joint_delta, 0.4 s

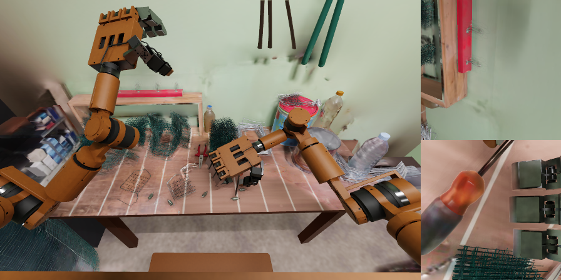R joints 155 -84 -121 -48 -74 -96 89, 481 -101 21, 23 -30 -93, -52 -84 15, 33, tips -135 -55 129, -131 -93 127, -109 -120 126, -87 -146 113. L joints -135 -74 -50 106 -126 42 -83, 662 167 438, 41 -38 -83, 79 60 12, 115, tips -130 41 142, -208 171 110, -183 201 106, -153 224 96. Torso joints 390. Base. Head 0 43. Camera 84 2 627, 73 0 -68, 0 -100 0

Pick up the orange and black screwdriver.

R492487533510464484491489t500497497i510509496m511510495r510510495 L500500500500500500500499t500500500i500500500m500500499r500500500 B500500500
